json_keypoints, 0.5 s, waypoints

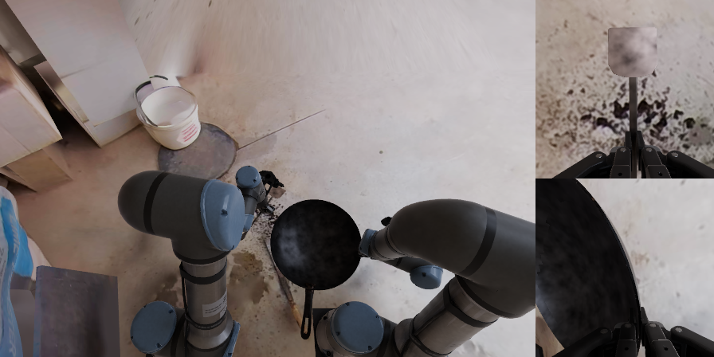R 268 -353 79, 11 59 -80, -14 -79 -60, 8. L 456 -6 74, 16 -11 -98, -58 -82 0, 8. Camera -116 -47 1144, 56 2 -83, 0 -100 -2
{"right": {"points": [255.6, -423.5, 175.6, 270.4, -342.0, 87.7, 266.5, -363.7, 71.2]}, "left": {"points": [437.2, 7.9, 191.4, 447.9, -17.2, 73.7, 464.2, 5.8, 73.7]}}

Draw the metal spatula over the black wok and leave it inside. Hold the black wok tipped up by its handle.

{"right": {"points": [255.5, -423.5, 175.7, 270.0, -344.9, 85.7, 267.1, -360.7, 73.6]}, "left": {"points": [403.0, 3.0, 219.3, 421.0, -20.2, 102.5, 432.0, -3.2, 102.6]}}
